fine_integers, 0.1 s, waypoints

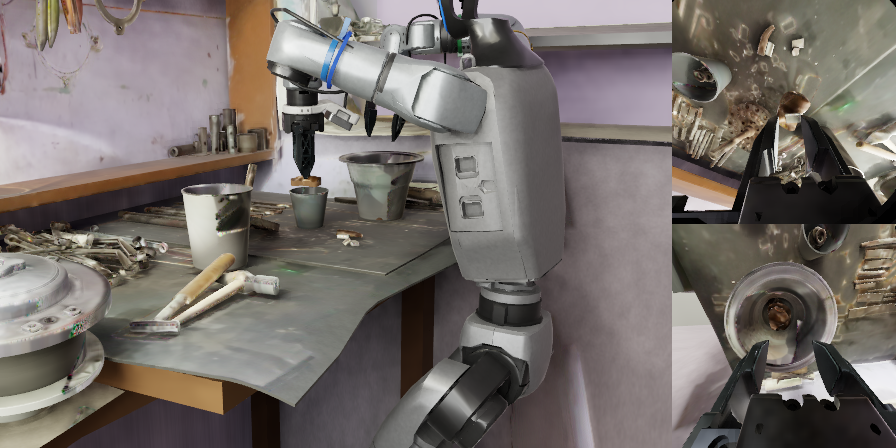R 293 -229 164, 13 9 -99, 99 -3 13, 50. L 283 40 125, 4 -7 -100, -69 72 -8, 24. Camera -367 951 272, 53 -82 -21, -84 -54 -1
29290,-22924,16365,22220,21606,2436,4961,28300,4043,12476,-11719,29008,-1325,2428

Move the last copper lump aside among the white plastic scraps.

29267,-22921,16340,22147,21665,2437,4984,28274,2241,5476,-11819,29183,41,1792
